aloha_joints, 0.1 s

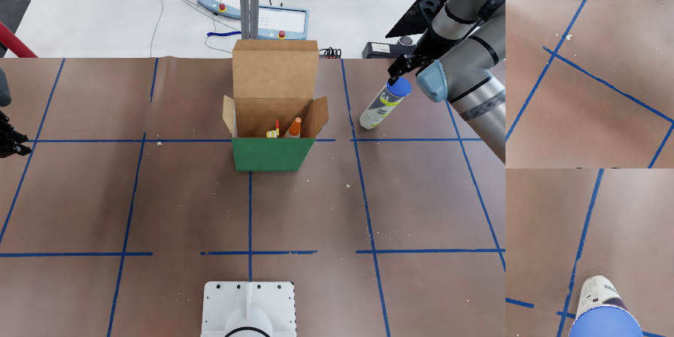R joints 71 -58 87 -100 130 13, 669 -467 236, 0 0 -100, 24 -97 0, 88. L joints -69 -97 -131 -63 -132 32, 428 490 326, 0 0 -100, -88 -48 0, 31. Camera 188 -8 796, 35 -1 -94, -2 -100 1
[-1.210, -1.689, -2.290, -1.096, -2.302, 0.550, 0.36, 1.232, -1.008, 1.520, -1.752, 2.276, 0.228, 1.00]

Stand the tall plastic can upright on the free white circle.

[-1.211, -1.690, -2.290, -1.091, -2.302, 0.551, 0.36, 1.224, -1.015, 1.511, -1.729, 2.274, 0.238, 1.00]
